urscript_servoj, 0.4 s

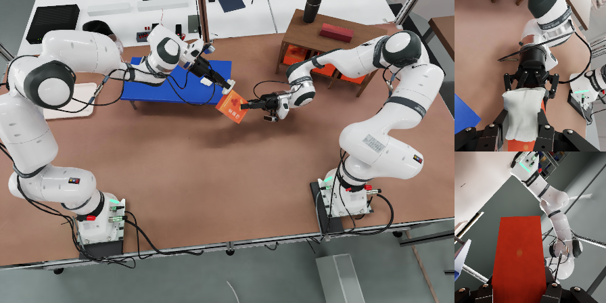R joints -40 61 54 -132 70 119 61, 356 -118 182, -21 95 23, -66 -31 69, 50. L joints -10 28 -39 -106 -48 139 44, 413 -60 257, -28 -73 -62, -67 -32 67, 37. Camera -320 -10 1136, 43 -3 -90, -10 -99 -2
servoj([-0.6914, 1.0611, 0.9490, -2.3030, 1.2133, 2.0839, 1.0688]) # right
rq_move(113) # right
servoj([-0.1778, 0.4801, -0.6810, -1.8550, -0.8409, 2.4206, 0.7600]) # left
rq_move(150) # left

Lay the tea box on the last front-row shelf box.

servoj([-0.7760, 0.9257, 0.9727, -2.4057, 1.2843, 2.1401, 1.1787]) # right
rq_move(226) # right
servoj([-0.3315, 0.3603, -0.4463, -1.7546, -0.2732, 2.2266, 0.1675]) # left
rq_move(255) # left
